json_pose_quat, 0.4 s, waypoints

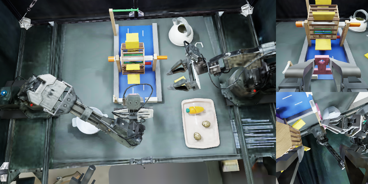R -23 -105 205, -9 91 -41, -92 8 38, 64. L -53 41 123, 90 -2 -44, -3 -100 0, 27. Camera -316 27 970, 32 -1 -95, -6 -100 -1
{"right": {"position": [-0.023, -0.105, 0.205], "rotation": [0.272, -0.488, 0.682, 0.472], "gripper": 0.064}, "left": {"position": [-0.053, 0.041, 0.123], "rotation": [0.008, 0.850, -0.011, 0.527], "gripper": 0.027}}

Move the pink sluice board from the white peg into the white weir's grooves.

{"right": {"position": [-0.023, -0.104, 0.206], "rotation": [0.273, -0.488, 0.682, 0.472]}, "left": {"position": [-0.045, 0.024, 0.117], "rotation": [0.010, 0.849, -0.011, 0.529], "gripper": 0.016}}
